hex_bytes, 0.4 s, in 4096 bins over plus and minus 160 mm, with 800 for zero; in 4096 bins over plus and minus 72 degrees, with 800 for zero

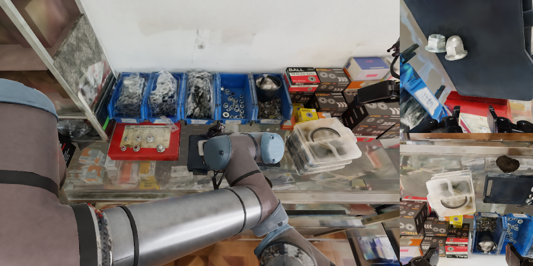R 371 332 291, 2 87 49, -100 2 -1, 87. L -1 655 377, -56 69 46, -35 30 -89, 39. Camera 765, -1 84 54, 100 1 0

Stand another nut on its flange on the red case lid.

8008008008008008000079CD7997347ED8047898CC
